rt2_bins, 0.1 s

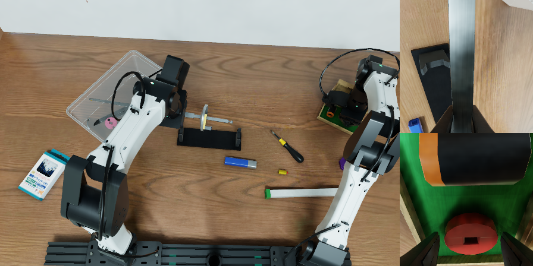R 454 -448 22, -7 -20 -98, 88 -48 3, 49. L 378 124 164, 32 -10 -94, 93 -14 34, 14. Camera -23 57 933, 41 0 -91, 4 -100 2

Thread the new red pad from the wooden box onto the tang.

0 128 128 128 128 128 128 119 128 128 128 128 128 128 255
